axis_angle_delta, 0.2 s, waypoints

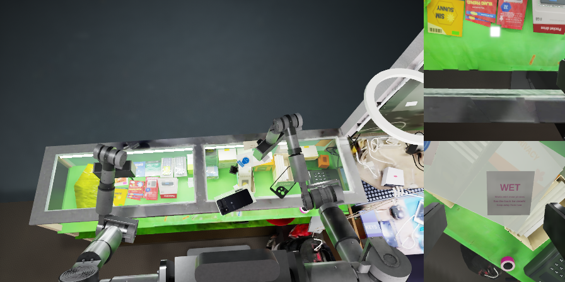R 558 -235 63, 1 2 -100, 64 -77 0, 58. L 457 428 118, 0 2 -100, 1 -100 -2, 80. Camera 31 45 1314, 44 -2 -90, -6 -100 -1

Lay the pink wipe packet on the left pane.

right position: -0.1 0.1 -1.6; rotation: -0.27 0.96 0.10 1.2; gripper: 5.6
